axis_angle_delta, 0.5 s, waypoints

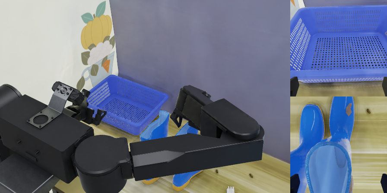R 443 -224 243, 13 5 -99, -1 -100 -5, 97. L 446 241 127, 93 2 -37, 1 -100 -2, 99. Camera -463 -652 1128, 66 46 -60, 57 -82 0

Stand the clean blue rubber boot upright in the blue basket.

right position: -2.5 1.9 9.0; rotation: -0.02 -0.92 0.38 0.9; gripper: 10.0
left position: 0.0 0.0 0.0
